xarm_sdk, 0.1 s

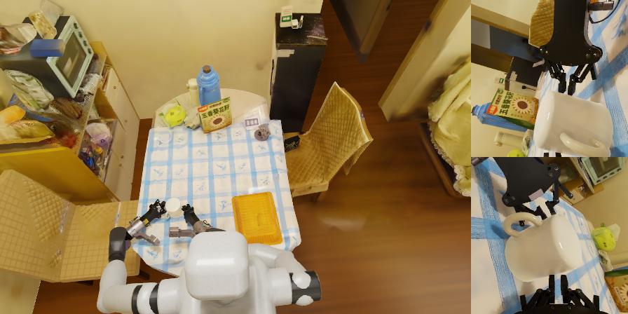R 441 206 53, 78 54 -31, 51 -28 81, 8. L 472 310 55, 69 -72 -9, -30 -17 -94, 8. Camera -94 -47 1373, 53 -2 -85, -7 -100 -3
right.set_servo_cartesian([440.5, 205.9, 53.0, 110.7, -30.0, 114.1])
right.set_gripper_position(97)
left.set_servo_cartesian([471.6, 310.1, 55.2, -95.7, -19.4, -134.1])
left.set_gripper_position(101)

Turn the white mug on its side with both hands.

right.set_servo_cartesian([443.0, 214.7, 54.7, 110.4, -30.1, 114.4])
right.set_gripper_position(94)
left.set_servo_cartesian([467.9, 301.9, 55.2, -95.7, -19.5, -134.4])
left.set_gripper_position(87)
